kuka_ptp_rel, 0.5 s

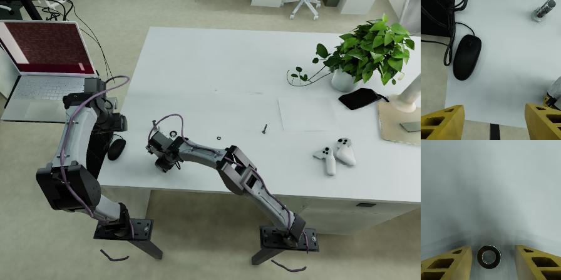R joints 61 145 120 -40 0 0, 288 200 13, 21 37 -91, 87 -50 0, 34. L joints 9 85 84 -71 0 0, 314 363 224, 32 6 -94, 17 -99 0, 50. Camera -186 -18 935, 55 2 -83, 5 -100 1

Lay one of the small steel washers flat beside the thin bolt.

R: PTP_REL {A1 0.03, A2 0.15, A3 0.45, A4 -0.33, A5 0.27, A6 0.27}
R: GRIP(13.4)
L: GRIP(50.6)
